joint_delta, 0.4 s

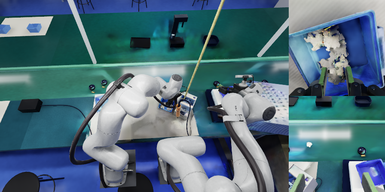R joints 3 -57 -57 -152 -1 154 -53, 352 -546 390, 84 1 -55, 1 -100 0, 86. L joints -30 30 -16 -113 10 140 -100, 415 -244 54, -4 0 -100, 76 -65 -3, 30. Camera -178 6 1176, 52 -3 -85, -6 -100 0

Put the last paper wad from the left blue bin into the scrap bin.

L488512514498527529486515
